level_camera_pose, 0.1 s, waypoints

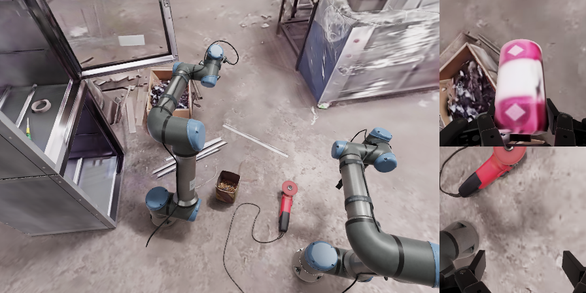R 578 1103 550, -25 94 -25, 66 35 67, 88. L -71 1002 1206, -17 86 48, 76 42 -49, 57. Camera 1357, 0 82 57, 100 0 0
R645776387475594475566535567088 L482751551483586548576542451057

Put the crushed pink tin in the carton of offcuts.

R645776388475593475565536567087 L473748552477586547579544457017
